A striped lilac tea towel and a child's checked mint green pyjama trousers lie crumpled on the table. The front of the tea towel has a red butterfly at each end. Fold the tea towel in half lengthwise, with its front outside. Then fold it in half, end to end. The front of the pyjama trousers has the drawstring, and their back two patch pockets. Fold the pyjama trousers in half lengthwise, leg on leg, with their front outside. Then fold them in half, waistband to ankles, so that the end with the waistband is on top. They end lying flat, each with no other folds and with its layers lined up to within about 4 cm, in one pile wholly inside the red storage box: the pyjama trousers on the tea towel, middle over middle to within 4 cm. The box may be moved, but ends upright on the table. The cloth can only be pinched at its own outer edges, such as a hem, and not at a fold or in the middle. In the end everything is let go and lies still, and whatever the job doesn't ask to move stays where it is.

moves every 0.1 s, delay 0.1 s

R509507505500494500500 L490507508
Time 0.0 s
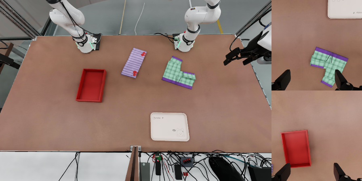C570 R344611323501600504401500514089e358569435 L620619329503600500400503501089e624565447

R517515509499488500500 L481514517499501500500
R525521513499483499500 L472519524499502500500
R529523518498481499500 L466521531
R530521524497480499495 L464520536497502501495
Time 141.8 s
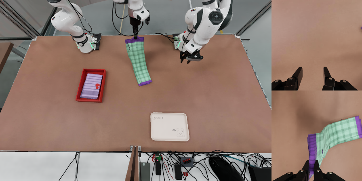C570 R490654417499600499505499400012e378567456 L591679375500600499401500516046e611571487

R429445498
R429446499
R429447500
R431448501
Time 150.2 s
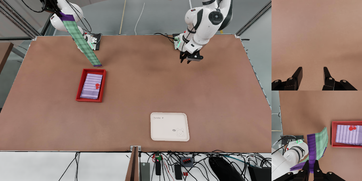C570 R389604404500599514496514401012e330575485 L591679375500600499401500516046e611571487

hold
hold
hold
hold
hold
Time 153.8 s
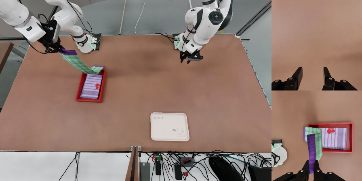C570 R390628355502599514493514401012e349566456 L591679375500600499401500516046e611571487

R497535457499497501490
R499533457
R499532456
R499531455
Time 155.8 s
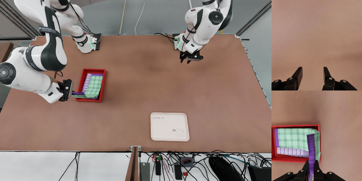C570 R392663306500599513494513401012e383582415 L591679375500600499401500516046e611571487

R490507482
R490508483
R490509483
R491510484
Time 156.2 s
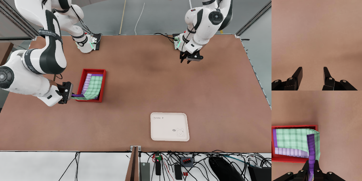C570 R392663302500599513494513401012e383584412 L591679375500600499401500516046e611571487

R490510484
R490509487
R490508490
R490507492
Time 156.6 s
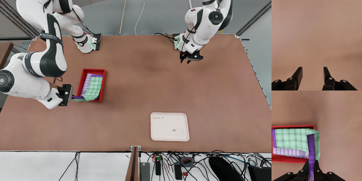C570 R392664300500599513494513401012e384586409 L591679375500600499401500516046e611571487

R490507494
R490507495
R491506495
R494505497
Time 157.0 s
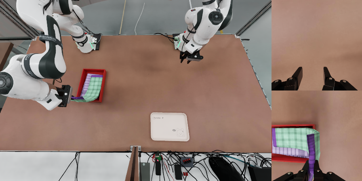C570 R390665299501599513495513401012e384587408 L591679375500600499401500516046e611571487

R498502498
hold
R502499501
R501499501
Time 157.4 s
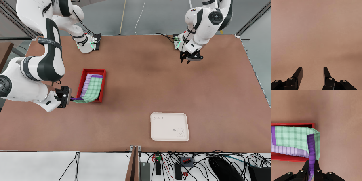C570 R390666298501599514496514401012e383588407 L591679375500600499401500516046e611571487

hold
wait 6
R500502515498501500490
R501504529496501501490
R502505543493501501490
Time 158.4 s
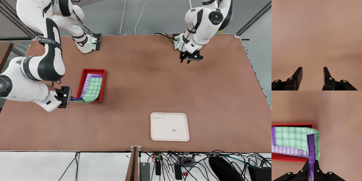C570 R390667298501599513496513401012e383586410 L591679375500600499401500516046e611571487

R502502555491500501490
R504501562490500499490
R505502566490500498490
R505508565493500498490
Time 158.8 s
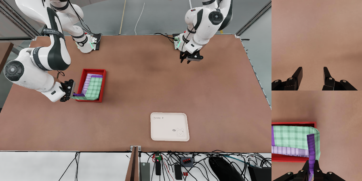C570 R390668309498600504495504400012e379577423 L591679375500600499401500516046e611571487

R506515563495499498490
R507520558497499498490
R507524552498499499490
R508525549
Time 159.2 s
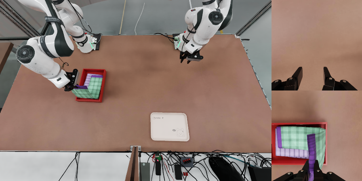C570 R391673325499600502495502400012e370569435 L591679375500600499401500516046e611571487

R508525547
R509525546497499499490
R509524545497499499490
R509524545497499499490
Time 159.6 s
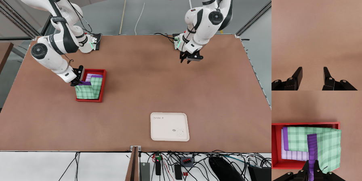C570 R393684338499600503494503400012e365567441 L591679375500600499401500516046e611571487

R509524544496499499490
R509525543496499499490
R510526542497499498490
R510526542497499498490
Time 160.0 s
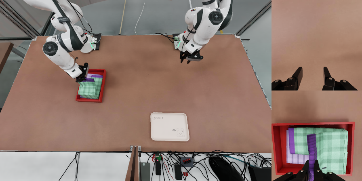C570 R394692348499600503494503400012e362566444 L591679375500600499401500516046e611571487

R509527540497498499490
R509528538497498499490
R509529538497499499490
R508530536497499499490
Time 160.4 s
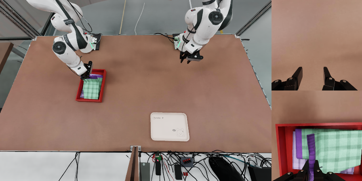C570 R396702358499600503494503400012e361566445 L591679375500600499401500516046e611571487

R507531534497499499490
R506532530497498499490
R505533526497499499490
R505535522
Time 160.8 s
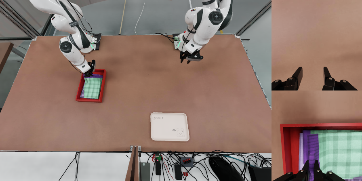C570 R396712366500600502495502400012e362566445 L591679375500600499401500516046e611571487

R505537520
R505528513499499500518
R504519508499498501518
R504510503499498501518
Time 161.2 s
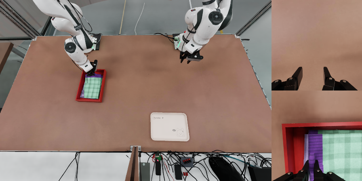C570 R396720371500600501494501400021e366567443 L591679375500600499401500516046e611571487

R505505501498498500509
R506502500
R506502501
R505502502
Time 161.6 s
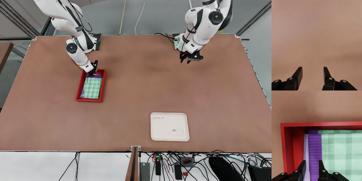C570 R397720371500600500495500400030e367567442 L591679375500600499401500516046e611571487

R502503503
R500503502
R499502501
hold
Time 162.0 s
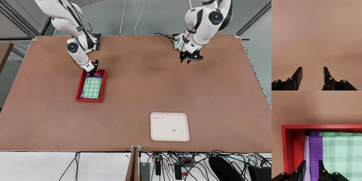C570 R398721371500600500496500400030e367567442 L591679375500600499401500516046e611571487

R500480500
R500461500
R500438500500500499508
R500420500500501498508
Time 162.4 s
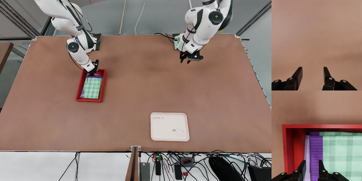C570 R398717371497600500497500400030e363567445 L591679375500600499401500516046e611571487

R498408501500502497516
R495427502499502497509
R493429503498502498508
R490452503
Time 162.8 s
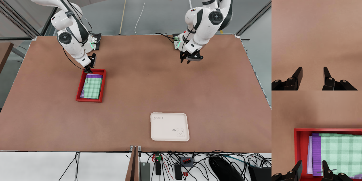C570 R400696371501600501497501400046e350566456 L591679375500600499401500516046e611571487

R490469502
R489482501499501502500
R488489500499501503500
R488490500499501503500
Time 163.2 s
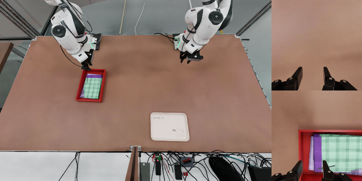C570 R401691372503600501497501400046e344567461 L591679375500600499401500516046e611571487

R489490499499502503500
R491490499
R495491500
R497494501
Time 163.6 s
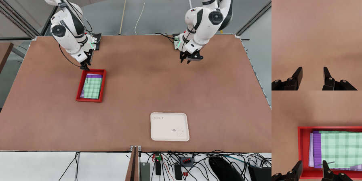C570 R398689371500600500495500400046e344567462 L591679375500600499401500516046e611571487

R499497501
hold
R501502501
R501503501
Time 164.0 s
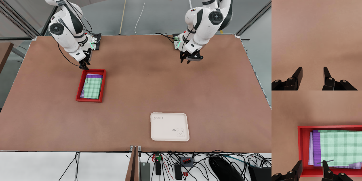C570 R398688371500600500495500400046e342567463 L591679375500600499401500516046e611571487

R501503501
R501503501
R501503501
R501502500
hold
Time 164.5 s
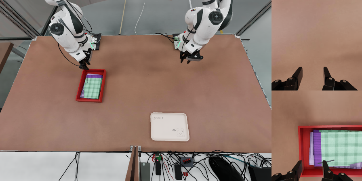C570 R397688372500600500495500400046e342567463 L591679375500600499401500516046e611571487

hold
hold
hold
hold
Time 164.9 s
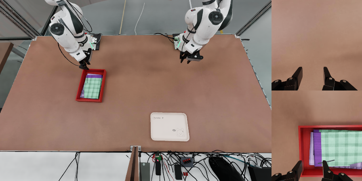C570 R397688372500600500495500400046e342567463 L591679375500600499401500516046e611571487

hold
hold
hold
hold
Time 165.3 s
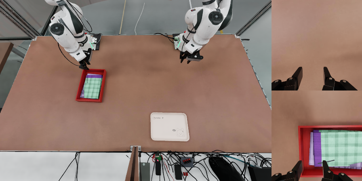C570 R398688371500600500495500400046e342567463 L591679375500600499401500516046e611571487

hold
hold
hold
hold
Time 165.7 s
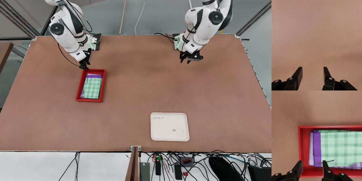C570 R398688371500600500495500400046e342567463 L591679375500600499401500516046e611571487

done
